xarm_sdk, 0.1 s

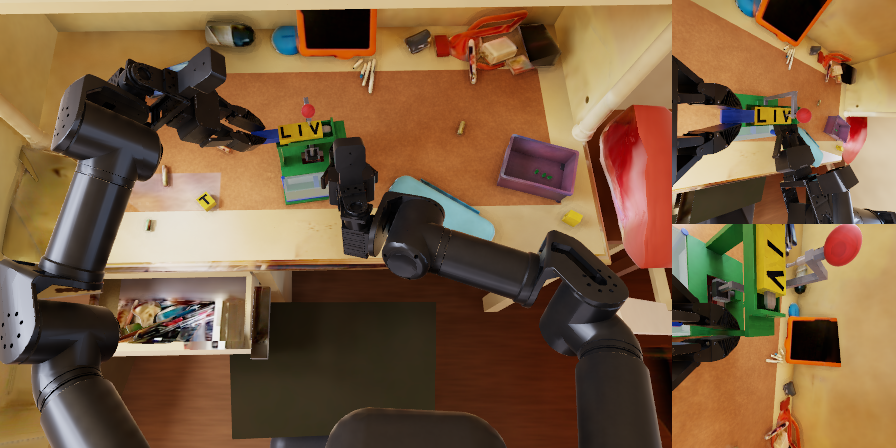R 617 36 89, 88 9 -47, 11 -99 1, 7. L 596 191 181, 9 -67 -74, -99 -13 0, 20. Camera 150 58 974, 33 -1 -94, -2 -100 0
right.set_servo_cartesian([617.2, 35.7, 88.9, 178.8, -61.8, 7.2])
right.set_gripper_position(62)
left.set_servo_cartesian([596.5, 190.7, 181.1, -179.9, -42.5, -82.9])
left.set_gripper_position(178)

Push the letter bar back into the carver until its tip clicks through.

right.set_servo_cartesian([614.2, 45.4, 89.9, 180.0, -61.9, 7.0])
right.set_gripper_position(0)
left.set_servo_cartesian([596.5, 190.7, 180.9, -179.9, -42.5, -82.9])
left.set_gripper_position(0)
